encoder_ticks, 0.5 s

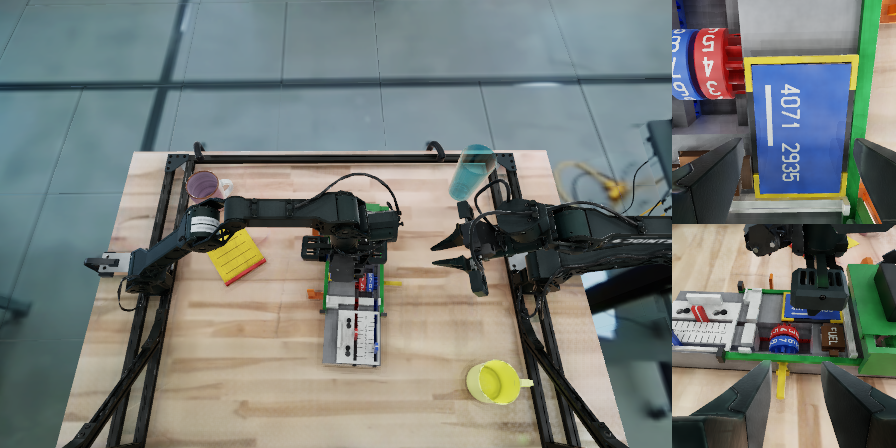R joints -2 39 32 -27 -3 -2, 6 -196 196, -1 85 -53, 100 1 -1, 26. L joints 4 138 125 -77 1 99, 41 -3 82, -1 -3 -100, 7 100 -3, 59. Camera -262 10 937, 42 0 -91, 0 -100 -1
2023,2496,2417,1746,2010,2024,26,2094,3615,3471,1168,2055,3172,59

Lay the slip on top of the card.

2023,2496,2417,1746,2010,2024,25,2096,3623,3523,1117,2055,3173,81
